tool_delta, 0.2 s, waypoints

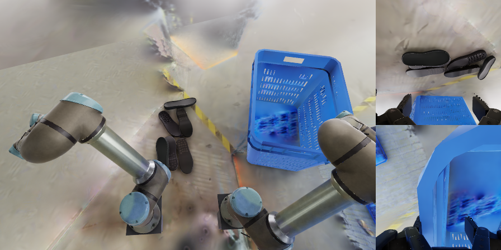R 867 987 513, 8 93 37, -98 1 21, 63. L -521 1040 586, 70 69 19, -14 -12 98, 87. Camera 1458, -1 85 52, 100 1 0

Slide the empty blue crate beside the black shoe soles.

R511525499501501504499 L500500500500500500501
